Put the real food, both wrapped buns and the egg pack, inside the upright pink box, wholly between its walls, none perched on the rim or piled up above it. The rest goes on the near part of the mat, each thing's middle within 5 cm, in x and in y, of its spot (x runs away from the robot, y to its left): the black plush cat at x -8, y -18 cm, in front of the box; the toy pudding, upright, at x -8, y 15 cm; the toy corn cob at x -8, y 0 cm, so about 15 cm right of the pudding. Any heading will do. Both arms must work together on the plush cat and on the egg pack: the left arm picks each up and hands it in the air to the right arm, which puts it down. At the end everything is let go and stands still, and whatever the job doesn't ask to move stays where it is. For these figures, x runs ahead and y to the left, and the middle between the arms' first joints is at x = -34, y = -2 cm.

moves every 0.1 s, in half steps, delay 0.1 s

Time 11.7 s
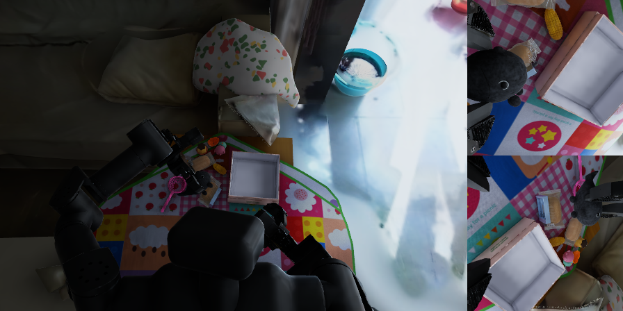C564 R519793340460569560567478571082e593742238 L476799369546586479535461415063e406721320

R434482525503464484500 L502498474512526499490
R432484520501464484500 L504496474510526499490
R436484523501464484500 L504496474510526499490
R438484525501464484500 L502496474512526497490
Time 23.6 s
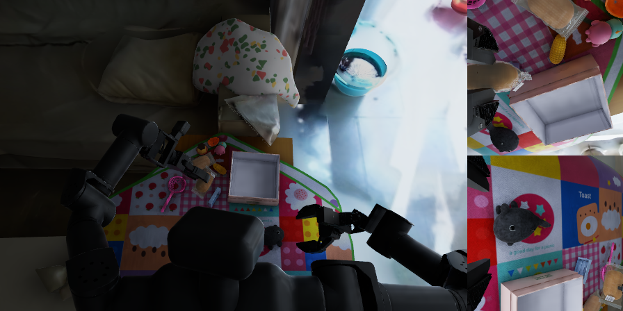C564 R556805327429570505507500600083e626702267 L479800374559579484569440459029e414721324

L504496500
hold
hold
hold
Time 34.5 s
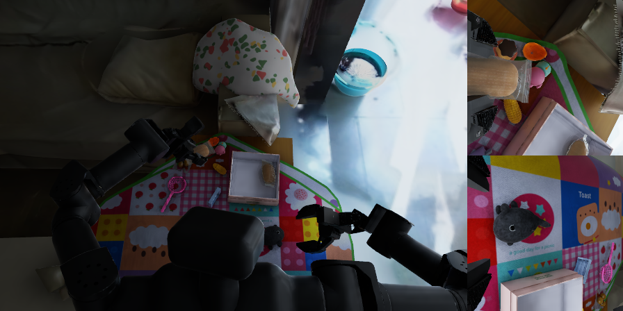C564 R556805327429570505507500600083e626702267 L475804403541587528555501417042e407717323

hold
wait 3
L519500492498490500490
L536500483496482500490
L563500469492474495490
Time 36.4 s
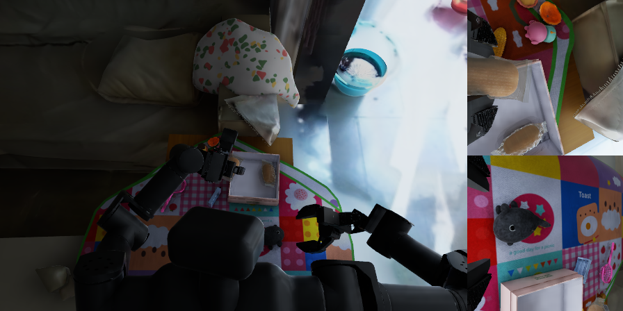C564 R556805327429570505507500600083e626702267 L506805388523590538593492464042e433740314

L550502476494466498490e544518480
L553502470494478496490e527508490
L547512472494480499490
L548516476494470499490
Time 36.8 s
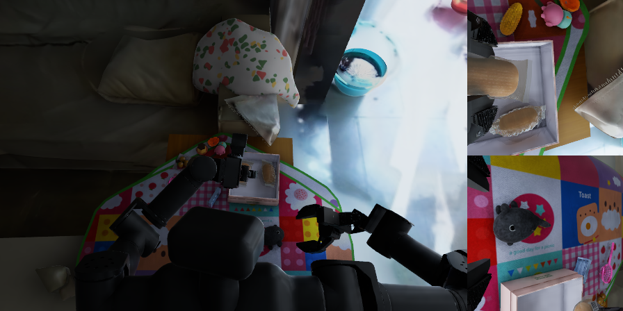C564 R556805327429570505507500600083e626702267 L515806383517591538598489482042e441743310

L559536469496482498490
L542552473e518498500
L519546484e499492512
L511538493
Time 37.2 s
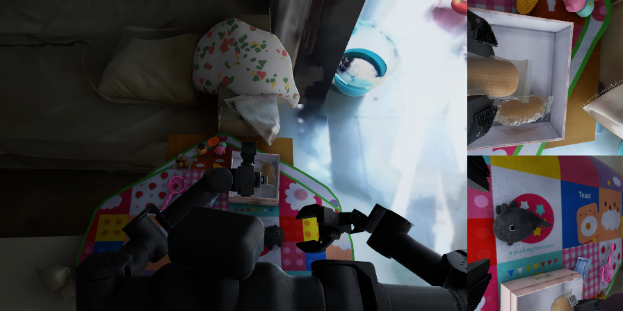C564 R556805327429570505507500600083e626702267 L524812379514591538599488493042e448745308

L510536497
L510534495
L510524495
L506516499
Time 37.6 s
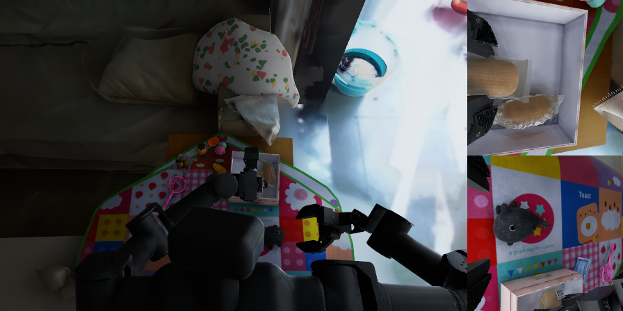C564 R556805327429570505507500600083e626702267 L526820378513592538599489493042e449744309

L504514498
L502512500
L502514500e495490514
L502514500e497488516
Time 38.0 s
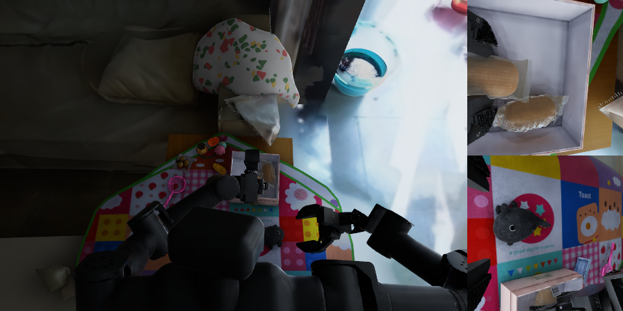C564 R556805327429570505507500600083e626702267 L527823377514592538599488493042e449743310

L496514502
L496514502
L498508502500500500514
L500502502500500500513
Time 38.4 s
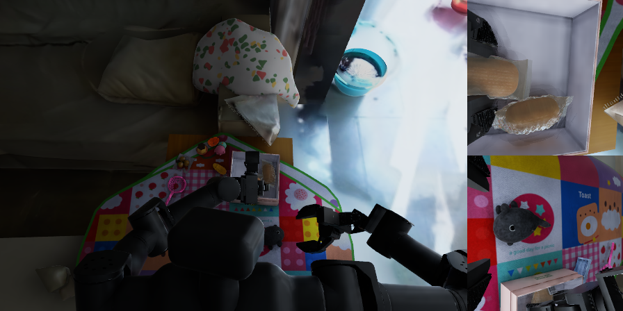C564 R556805327429570505507500600083e626702267 L527825377513592538599489493042e449742311

L500498502500500500512
L500498502500500500505
hold
hold
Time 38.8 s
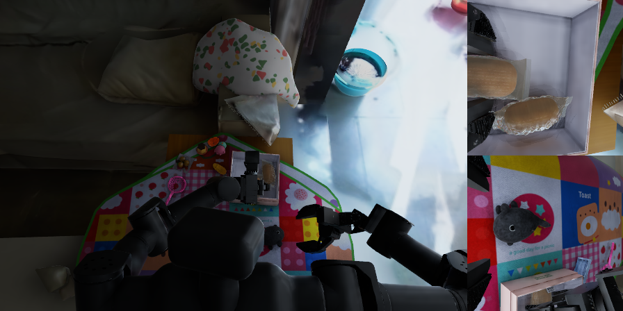C564 R556805327429570505507500600083e626702267 L527825377514592538599488493054e449742311

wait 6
L497474490
L494444481
L484416481
L469400481504502498500
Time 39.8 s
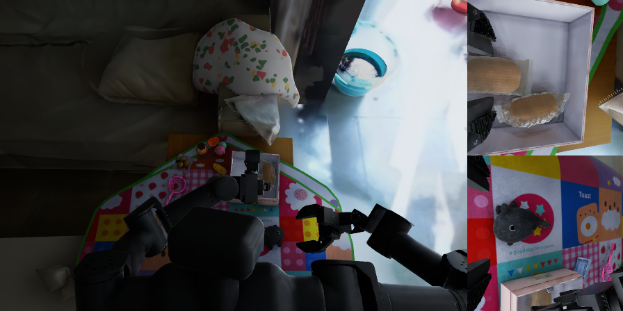C564 R556805327429570505507500600083e626702267 L526817375513592538599489492054e445742311

L452426498508504499505
L439460513508506501505e427488510
L428476518508506503500e427482512
L456482516506504502500
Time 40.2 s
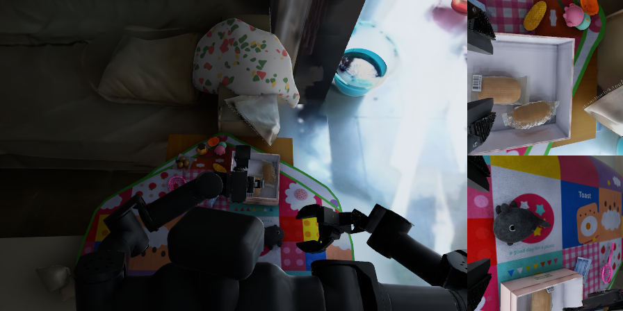C564 R556805327429570505507500600083e626702267 L516805375514590541599489489057e433742311

L457494512506504501505
L443498513506506501500
L420502519508504503500
L447500516506502501500
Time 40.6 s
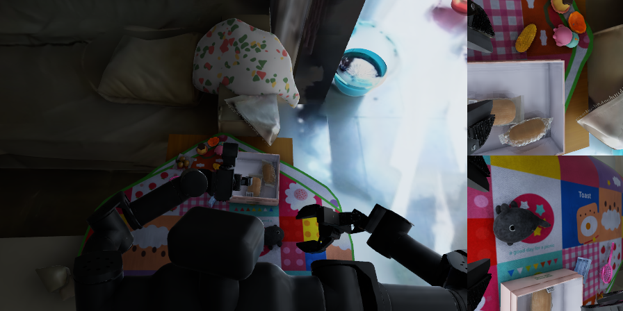C564 R556805327429570505507500600083e626702267 L507803377515588544598490485061e423740311

L449500514506504501500
L441500515508506501500
L420500521510504503500
L447500514506504502500
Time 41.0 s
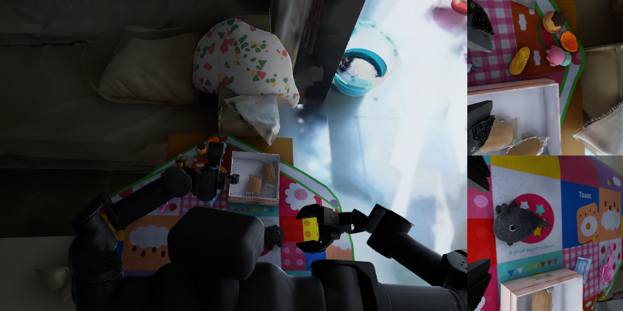C564 R556805327429570505507500600083e626702267 L496803380517586548598491481062e413738309

L449500514504504502507
L441498515506506501507
L420498523510504503506
L447498516508502503500e468492479
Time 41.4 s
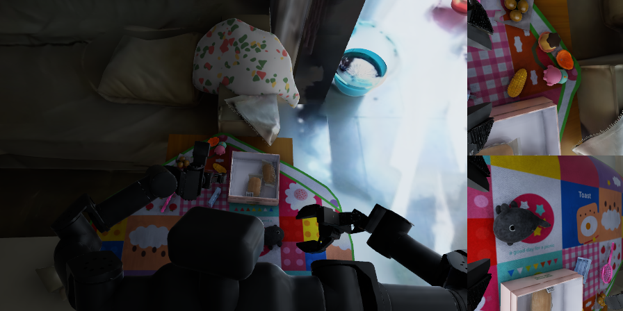C564 R556805327429570505507500600083e626702267 L483803384518584551597493476068e403734306

L449502512506504502511e472494480
L441504513506506501510
L418506521508504503509
L447502514506502502500
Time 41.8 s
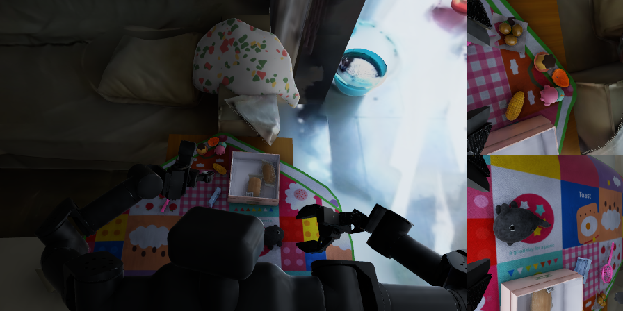C564 R556805327429570505507500600083e626702267 L471803387519582554596495472077e396731302

L453516512506502502500
L455528512508506501500
L443536511506504502500
L455530506504502502500
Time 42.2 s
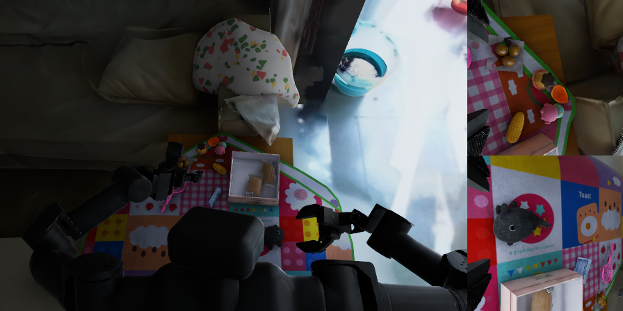C564 R556805327429570505507500600083e626702267 L461807390521579558595498469080e391728299

L474518504
L482518502502502500500
L484520503
L480520502502500502500
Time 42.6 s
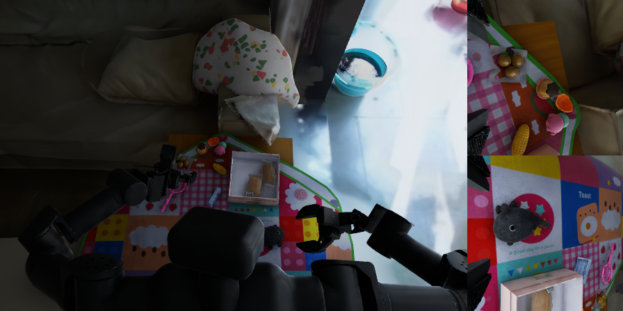C564 R556805327429570505507500600083e626702267 L457810391522578559595498468080e389728298

L486516503502500502500
L490514501502502500500
L490514501
L488514501502500500500
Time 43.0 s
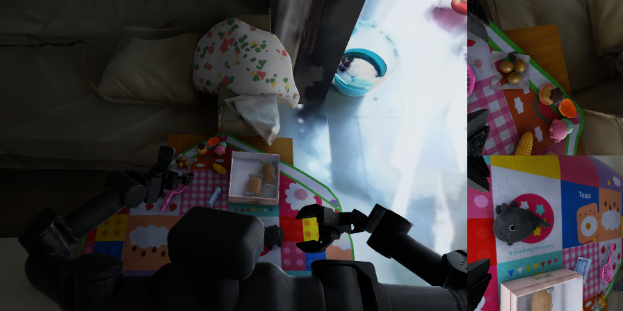C564 R556805327429570505507500600083e626702267 L454813391522577560594499467080e389728297

L488514503
L490510499
L494504499
hold
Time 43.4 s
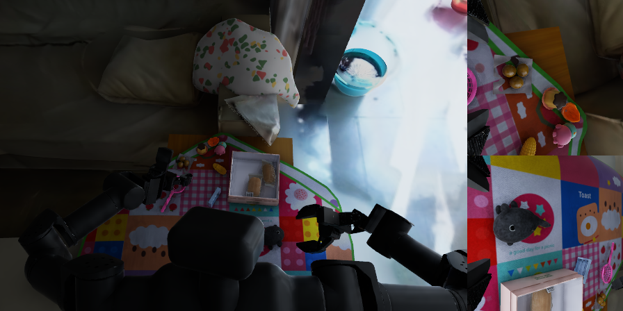C564 R556805327429570505507500600083e626702267 L453816391522577560594500467080e389728296

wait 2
L505520516
L509540533
L515546535
L515540535
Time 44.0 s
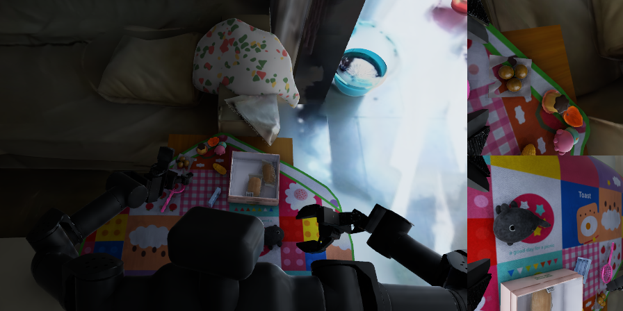C564 R556805327429570505507500600083e626702267 L453820394521577560594500467080e392730298

L512534529
L510528525
L507520515
L503514506
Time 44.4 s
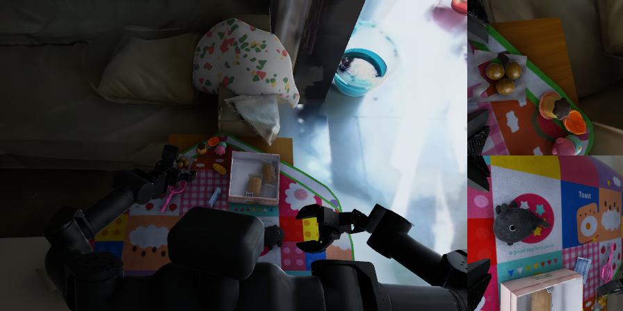C564 R556805327429570505507500600083e626702267 L455828400521577560594500467080e399734302

L502512502
L502512500
L504508500500502500460
L504504498500502500460
